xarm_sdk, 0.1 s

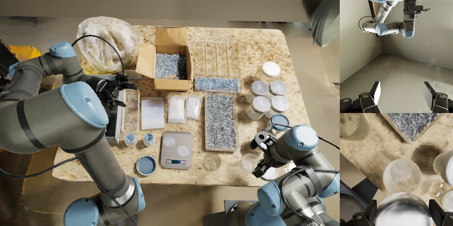R 202 -351 127, 0 0 -100, 70 -71 0, 82. L 364 156 379, -41 -85 33, 90 -43 0, 70. Camera -14 20 1003, 45 0 -89, 2 -100 1
right.set_servo_cartesian([202.3, -351.1, 127.3, 179.9, -0.1, 44.7])
right.set_gripper_position(798)
left.set_servo_cartesian([364.1, 155.6, 378.6, 0.7, 70.8, -115.1])
left.set_gripper_position(682)

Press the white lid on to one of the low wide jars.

right.set_servo_cartesian([223.1, -333.4, 111.4, 179.8, -0.1, 44.7])
right.set_gripper_position(406)
left.set_servo_cartesian([364.2, 155.6, 378.6, 0.5, 70.8, -115.2])
left.set_gripper_position(679)
